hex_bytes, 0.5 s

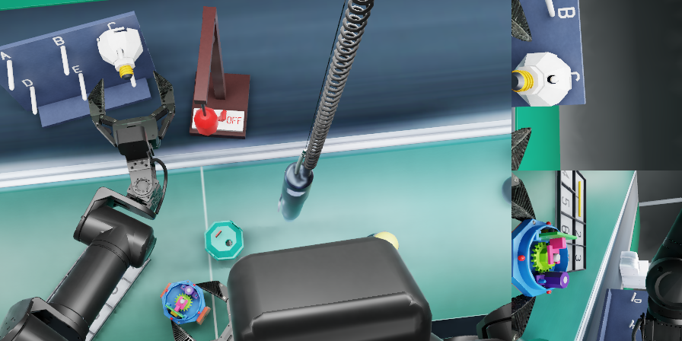R -146 1170 82, -80 26 54, 56 0 83, 79. L -246 1005 506, -19 -1 98, 98 6 20, 95. Camera 1217, 0 96 29, 100 0 0

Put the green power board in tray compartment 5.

8008008008008008004C274C8E14E85D0685A48335
